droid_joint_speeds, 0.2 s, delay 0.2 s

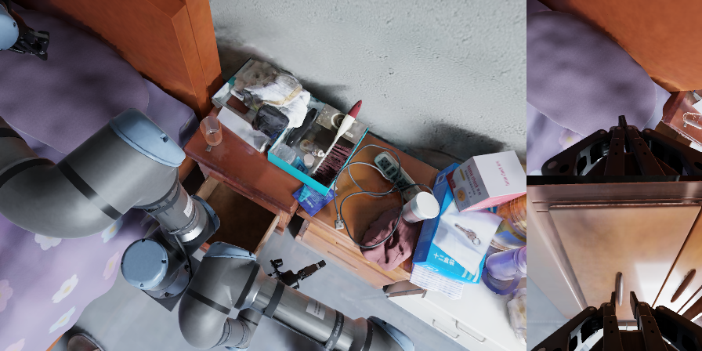R joints 7 -174 -110 -75 37 89, 326 -94 -271, 86 -50 -1, 0 -1 100, 26. L joints -10 -92 -85 -85 80 43, 272 806 362, 20 11 -97, 58 -81 3, 0. Camera 65 1 1072, 31 20 -93, 54 -84 0

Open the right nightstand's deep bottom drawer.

[0.02, 0.00, -0.01, 0.02, -0.01, -0.03, 0.71, 0.00, 0.00, 0.00, 0.00, 0.00, 0.00, 1.00]
